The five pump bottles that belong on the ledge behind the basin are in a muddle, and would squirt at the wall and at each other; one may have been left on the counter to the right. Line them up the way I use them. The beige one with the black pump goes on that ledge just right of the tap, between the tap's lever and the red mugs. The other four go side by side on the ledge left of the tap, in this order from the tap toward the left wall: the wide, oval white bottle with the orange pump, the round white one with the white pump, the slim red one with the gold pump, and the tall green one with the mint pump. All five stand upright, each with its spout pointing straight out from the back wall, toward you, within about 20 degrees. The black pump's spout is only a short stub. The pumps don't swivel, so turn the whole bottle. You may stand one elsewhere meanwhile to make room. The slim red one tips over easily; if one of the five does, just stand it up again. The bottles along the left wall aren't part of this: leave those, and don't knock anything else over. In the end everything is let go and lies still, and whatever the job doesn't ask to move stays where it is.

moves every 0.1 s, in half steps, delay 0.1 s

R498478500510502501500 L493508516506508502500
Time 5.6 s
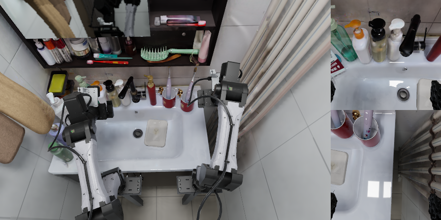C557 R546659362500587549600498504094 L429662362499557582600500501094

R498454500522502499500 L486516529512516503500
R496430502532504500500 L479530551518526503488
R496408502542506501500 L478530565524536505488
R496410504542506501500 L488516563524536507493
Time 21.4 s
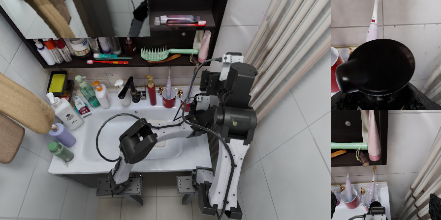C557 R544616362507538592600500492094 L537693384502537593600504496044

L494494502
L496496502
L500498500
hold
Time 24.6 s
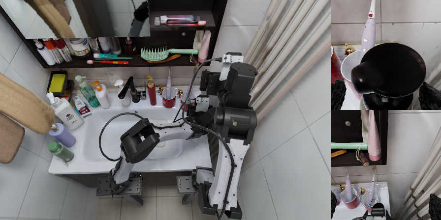C557 R544616362507538592600500492094 L539696384504536593600500495073

L494506498498500506500
L494506498
L494506498
L494506498
L496506498
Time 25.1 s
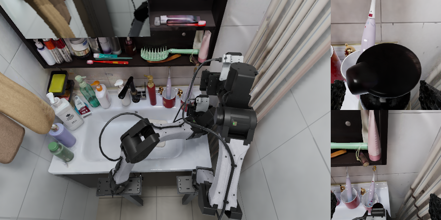C557 R544616362507538592600500492094 L539696384504536593600500495073

L496504498
hold
hold
hold
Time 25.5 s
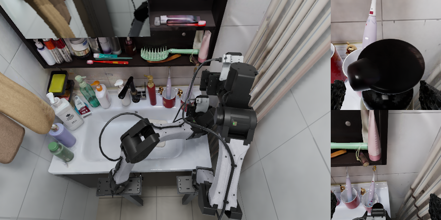C557 R544616362507538592600500492094 L538697384504537593600502495073

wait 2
L501494486
L500488472
L498482460
L495476452
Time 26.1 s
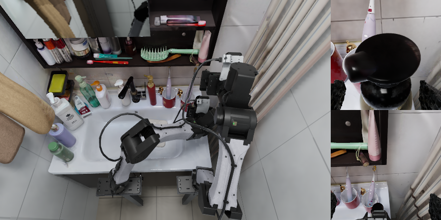C557 R544616362507538592600500492094 L539698381504538592600505493073

L486468459502496494500
L478464467502496492500
L463468476502498492500
L453472481502502492500
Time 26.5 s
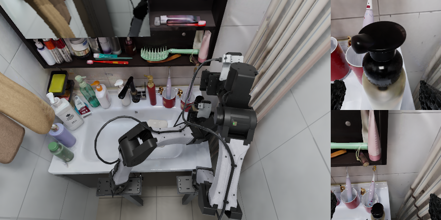C557 R544616362507538592600500492094 L538696376505538592599506492073

L437472486505508490500
L428466492505514486500
L430458502507520484492
L431450518507520480492
